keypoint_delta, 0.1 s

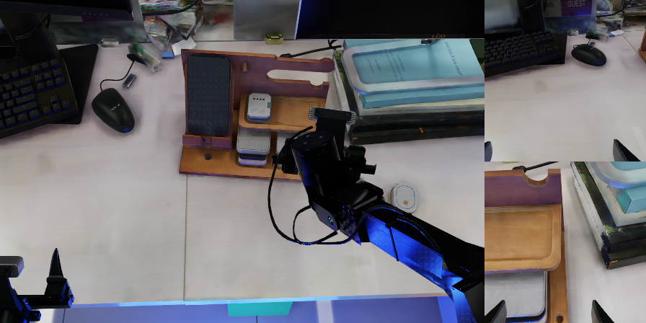R 145 760 459, 10 57 81, 99 1 -12, 62. L -325 731 244, -3 25 97, 100 5 2, 88. Camera 854, 1 87 49, 100 -1 0

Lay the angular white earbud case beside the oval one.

R453490523498502500507502497 L500500500
